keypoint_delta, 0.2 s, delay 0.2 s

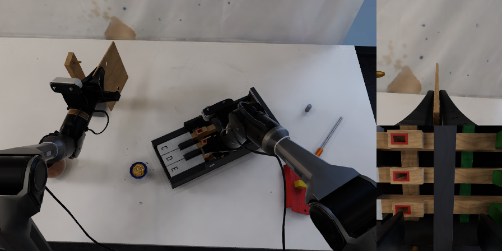R 103 777 344, -8 98 17, 90 0 43, 69. L -243 676 513, 22 2 97, 96 -18 -22, 4. Camera 875, 0 89 46, 100 0 0

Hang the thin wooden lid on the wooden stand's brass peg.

R500500500496500498504500502 L496487485494486501502478499
